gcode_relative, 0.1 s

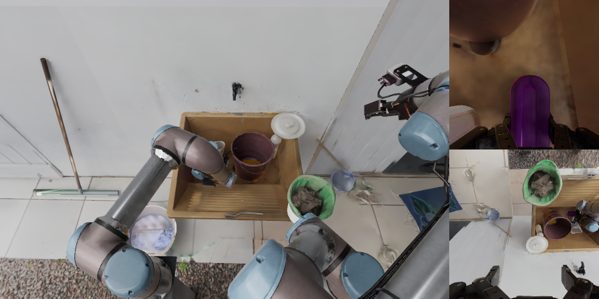R 378 -373 1293, 47 1 -88, 2 100 3, 88. L 652 136 417, 5 -1 -100, -98 18 -5, 51. Camera -104 45 1856, 54 2 -84, 2 -100 -1

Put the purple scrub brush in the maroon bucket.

T2 G91 G1 X-2.1 Y-0.6 Z19.0 A0.0 B0.0 C0.0 S10.9
